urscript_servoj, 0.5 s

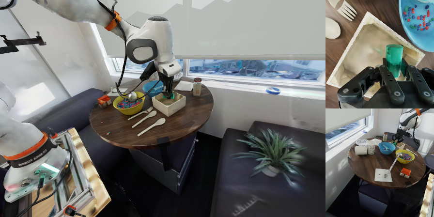R joints -11 17 -12 -114 20 138 26, 600 -214 57, 19 10 -98, 87 44 21, 31. Camera 215 -587 373, 52 60 -60, 70 -71 -10
servoj([-0.1925, 0.3038, -0.2035, -1.9947, 0.3564, 2.4170, 0.4576])
rq_move(164)

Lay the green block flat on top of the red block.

servoj([-0.1153, -0.0403, -0.2108, -2.2519, 0.1857, 2.3741, 0.7277])
rq_move(255)
